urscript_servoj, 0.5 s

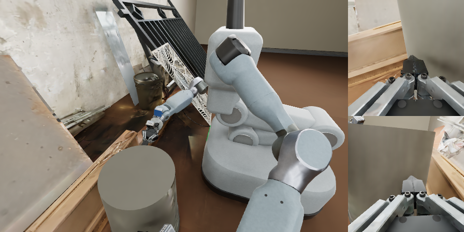R joints -36 83 -39 71 16 11 -31, 323 338 300, -3 99 -13, 99 5 14, 0. L joints 113 -55 -81 -57 -46 -35 74, 165 650 298, 93 -22 -30, -29 -94 -18, 0. Camera 0 819 860, 26 -80 -55, -95 -31 0
servoj([-0.6248, 1.4470, -0.6725, 1.2437, 0.2831, 0.1960, -0.5490]) # right
rq_move(255) # right
servoj([1.9707, -0.9524, -1.4146, -1.0031, -0.8050, -0.6072, 1.2912]) # left
rq_move(255) # left

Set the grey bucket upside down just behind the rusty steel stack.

servoj([-0.6028, 1.4903, -0.7305, 1.2331, 0.3001, 0.1837, -0.5048]) # right
servoj([1.9954, -1.0052, -1.4117, -1.1256, -0.7666, -0.5880, 1.2203]) # left
